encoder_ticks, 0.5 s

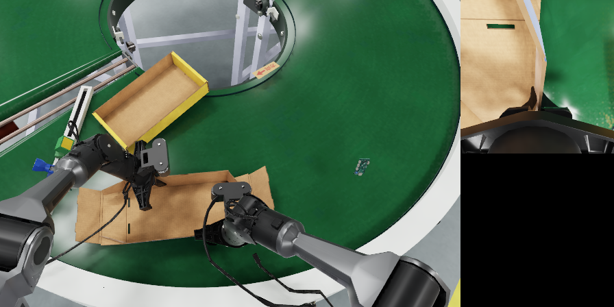R joints 48 99 -62 -3 50 46, 226 -48 52, 14 7 -99, -9 99 6, 71. L joints -14 112 -70 -36 46 94, 370 118 30, 11 -46 -88, 99 14 5, 3. Camera -2 2 850, 48 -6 -88, -2 -100 5
2595,3169,1344,2012,2613,2576,71,1885,3325,1252,1633,2576,3112,3

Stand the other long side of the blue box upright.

2571,3184,1320,2001,2609,2558,70,1884,3333,1262,1641,2602,3125,0
